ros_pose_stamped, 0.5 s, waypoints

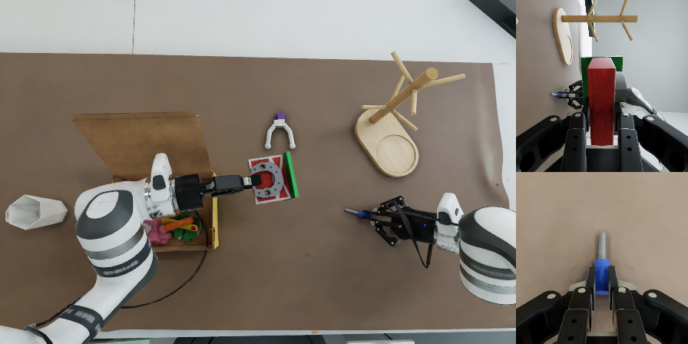R 456 -323 18, 18 69 -70, 97 -26 0, 15. L 528 -6 190, 18 -98 -7, 2 -7 100, 28. Camera 462 0 751, 15 -2 -99, 1 -100 2
right_pose: {position: {x: 0.4564, y: -0.3231, z: 0.0184}, orientation: {x: -0.733, y: -0.561, z: -0.305, w: 0.235}}
right_gripper: {position: 0.0147}
left_pose: {position: {x: 0.5277, y: -0.0062, z: 0.1897}, orientation: {x: 0.728, y: 0.068, z: 0.057, w: 0.680}}
left_gripper: {position: 0.0285}

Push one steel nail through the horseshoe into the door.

right_pose: {position: {x: 0.4060, y: -0.2529, z: 0.1250}, orientation: {x: -0.879, y: -0.385, z: -0.155, w: 0.235}}
right_gripper: {position: 0.0000}
left_pose: {position: {x: 0.5278, y: -0.0061, z: 0.1895}, orientation: {x: 0.728, y: 0.068, z: 0.057, w: 0.680}}
left_gripper: {position: 0.0000}
